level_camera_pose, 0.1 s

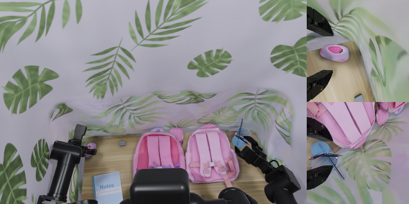R 451 1315 456, -22 62 75, 61 -52 61, 61. L -382 1403 455, 7 94 34, 97 2 -25, 84. Camera 1474, -1 88 47, 100 1 0
R613829364478562575561448561061 L404851364507594534597502475084

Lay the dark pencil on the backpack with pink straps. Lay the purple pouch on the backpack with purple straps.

R614829365478563575559448561060 L404852364507595532596502474083
